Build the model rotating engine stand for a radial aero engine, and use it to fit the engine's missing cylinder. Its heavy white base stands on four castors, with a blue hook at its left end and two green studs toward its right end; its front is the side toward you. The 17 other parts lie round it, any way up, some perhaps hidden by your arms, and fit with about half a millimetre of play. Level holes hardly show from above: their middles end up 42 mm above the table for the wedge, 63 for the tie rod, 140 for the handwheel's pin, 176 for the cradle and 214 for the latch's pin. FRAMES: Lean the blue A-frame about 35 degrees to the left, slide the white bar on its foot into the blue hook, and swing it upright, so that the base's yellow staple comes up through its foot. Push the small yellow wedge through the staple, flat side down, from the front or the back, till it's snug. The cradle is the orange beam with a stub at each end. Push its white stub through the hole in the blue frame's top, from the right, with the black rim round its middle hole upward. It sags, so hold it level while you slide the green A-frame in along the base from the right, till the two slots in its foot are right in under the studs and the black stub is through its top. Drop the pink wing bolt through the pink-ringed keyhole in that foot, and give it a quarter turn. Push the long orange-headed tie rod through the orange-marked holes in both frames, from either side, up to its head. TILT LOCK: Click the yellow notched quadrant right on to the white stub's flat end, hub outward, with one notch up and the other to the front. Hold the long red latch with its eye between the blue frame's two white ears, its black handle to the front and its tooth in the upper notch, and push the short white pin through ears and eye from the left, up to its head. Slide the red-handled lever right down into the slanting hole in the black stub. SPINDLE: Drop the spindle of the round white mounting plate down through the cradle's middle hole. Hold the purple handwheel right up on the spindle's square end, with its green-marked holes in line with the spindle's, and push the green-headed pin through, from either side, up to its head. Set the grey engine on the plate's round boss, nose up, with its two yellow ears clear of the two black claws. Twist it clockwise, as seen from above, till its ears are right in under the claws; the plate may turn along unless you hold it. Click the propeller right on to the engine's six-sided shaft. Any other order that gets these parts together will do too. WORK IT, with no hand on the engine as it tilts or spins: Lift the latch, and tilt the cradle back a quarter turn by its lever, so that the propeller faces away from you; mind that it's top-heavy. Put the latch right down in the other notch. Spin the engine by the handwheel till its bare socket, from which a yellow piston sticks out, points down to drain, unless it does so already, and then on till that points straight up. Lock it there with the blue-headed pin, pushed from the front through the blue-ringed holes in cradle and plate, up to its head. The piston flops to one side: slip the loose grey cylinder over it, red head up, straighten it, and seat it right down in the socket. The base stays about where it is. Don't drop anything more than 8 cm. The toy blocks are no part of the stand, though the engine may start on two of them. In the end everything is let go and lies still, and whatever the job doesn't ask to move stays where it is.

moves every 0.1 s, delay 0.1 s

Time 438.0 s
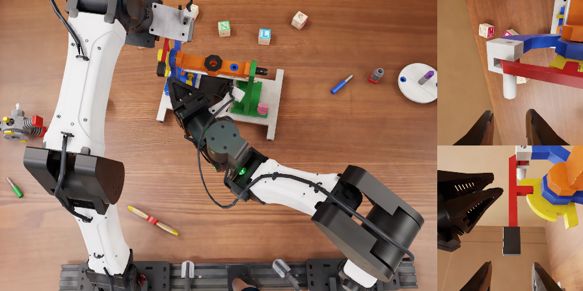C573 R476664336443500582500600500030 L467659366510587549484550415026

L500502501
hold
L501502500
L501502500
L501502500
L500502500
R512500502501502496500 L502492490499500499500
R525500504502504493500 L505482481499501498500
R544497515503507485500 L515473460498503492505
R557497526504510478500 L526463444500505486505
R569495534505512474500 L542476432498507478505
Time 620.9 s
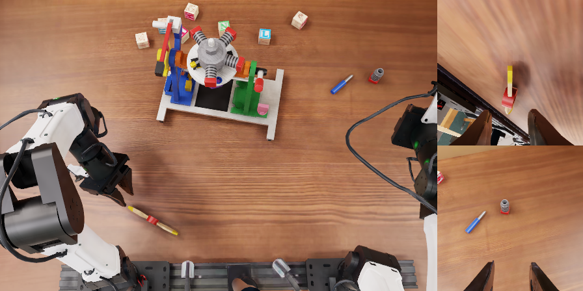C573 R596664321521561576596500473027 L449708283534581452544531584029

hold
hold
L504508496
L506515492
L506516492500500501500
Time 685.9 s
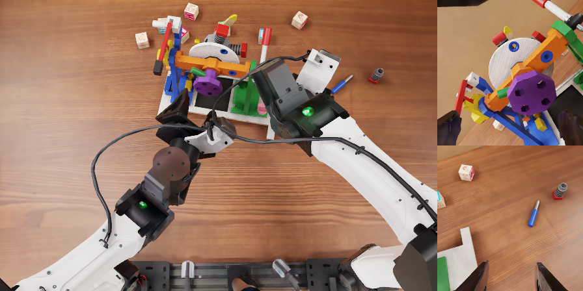C573 R552678339545559568584498446037 L493667323524513596554581476076

R541573512514523487500 L499530512512495539500
R543575518509520487500 L497520521506495527500
R546572521505518488500 L495514520502496518500
R546558520501513491500 L494502515502496510500
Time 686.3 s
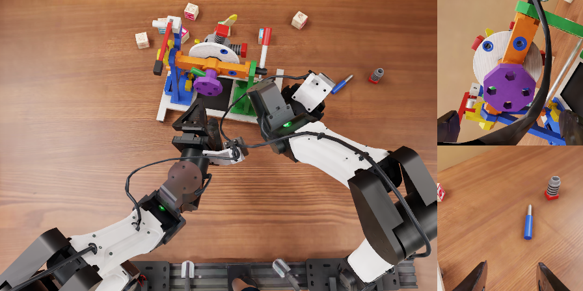C573 R560701348561543567571506430037 L495676325521512597526595483076

R543548517497508492500 L495495512503497504500
R535533512495504493500 L497492510503497502500
R528526507492502493500 L497493510502497501500
R518517502493500495500 L497493510502497501500
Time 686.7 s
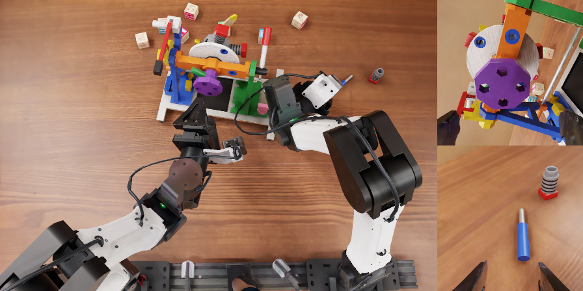C573 R570712354568539563566505425037 L494676326520512597523596484076

R512512501494500496500 L497493509502497501500
R508509499495500498500 L497495507
R507510499496500498500 L497497504
R507509499496500498500 L498498502
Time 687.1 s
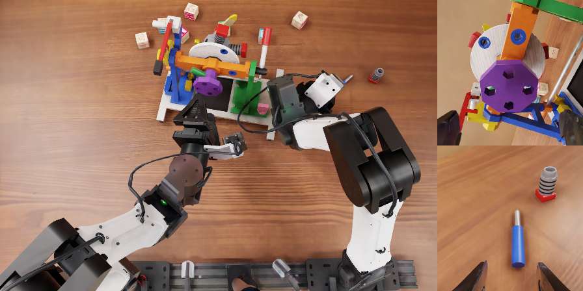C573 R571712355568538562566503425037 L494675328518511598523596485076

R507510499496500498500
R506508499497500499500
R504505500
R501502500
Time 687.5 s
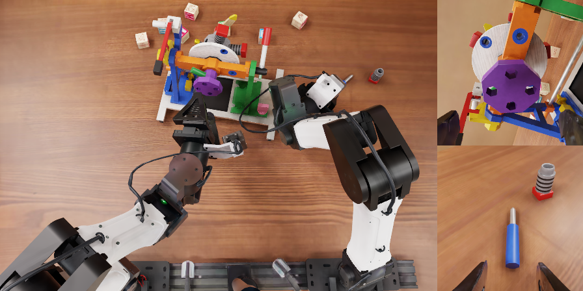C573 R573714355569539561566500425037 L494675328518510598523596485076

R500502499
R500502499
R500502499
R501502499
R501501499
hold
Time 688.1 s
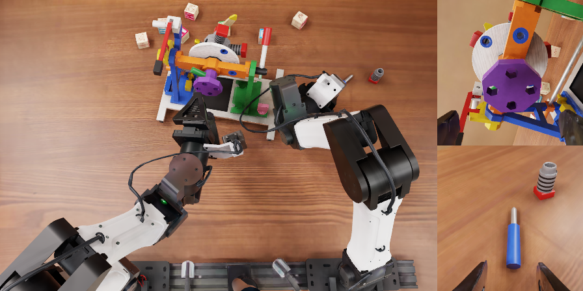C573 R573715355569539561566500425037 L494675328518510598523596486076

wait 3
L501501508
L502502515501500499500
L504502519
L506504516
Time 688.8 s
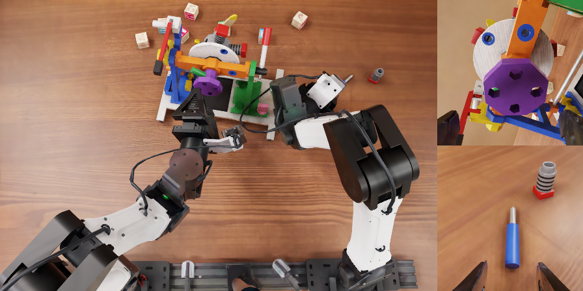C573 R573715355569539561566500425037 L493675332514509599524596487076

L507503510
L507501509500503500500
L507501508500503500500
L507501508500503500500
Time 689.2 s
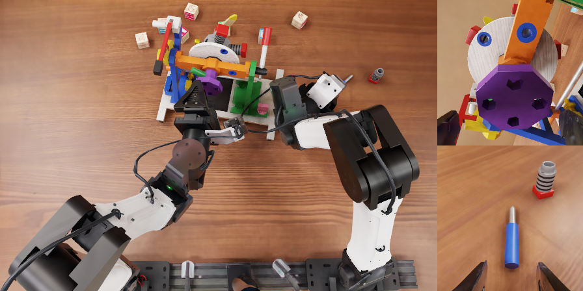C573 R573715355569539561566500425037 L493675336514509599525596488076

L506502506500504500500
L506502506500504500500
L506501507500504500500
L507501507500504500500
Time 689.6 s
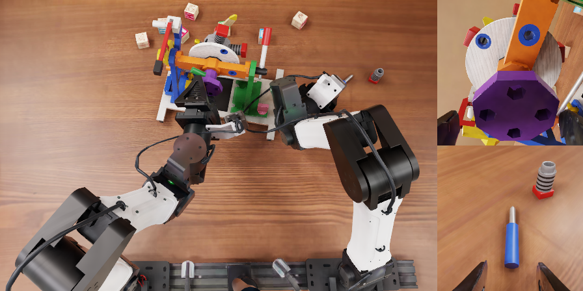C573 R573715355569539561566500425037 L494676339514509599525596488076

L506501504500503500500
L506502501500503500500
L505501500500503501500
L505501499500503501500
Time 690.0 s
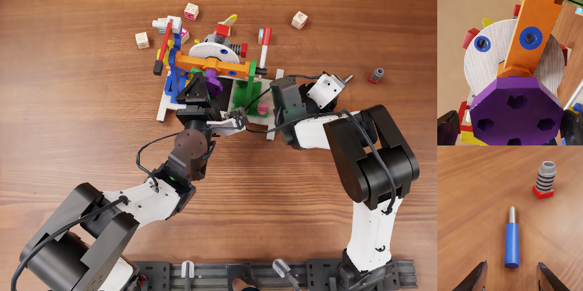C573 R573715355569539561566500425037 L494676340514509599525596488076

L505501499500503501500
L505501499500503500500
L504501499
L503501499
L502501499
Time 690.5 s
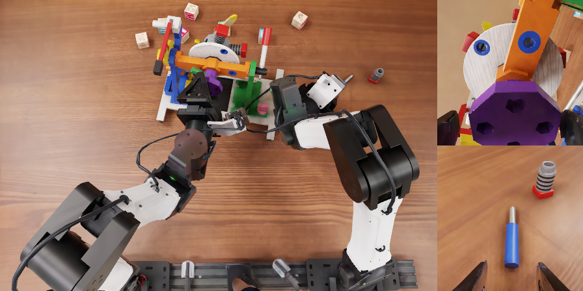C573 R573715355569539561566500425037 L495676340516508598525596488076

hold
hold
hold
hold
L500502500499500501468
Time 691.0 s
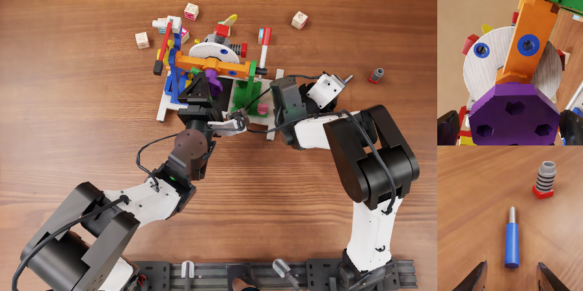C573 R573715355569539561566500425037 L495676340517508598525596488076

L500503500498500502468
L500503500499500502485
L500501500499500501487
L500502500499500501487
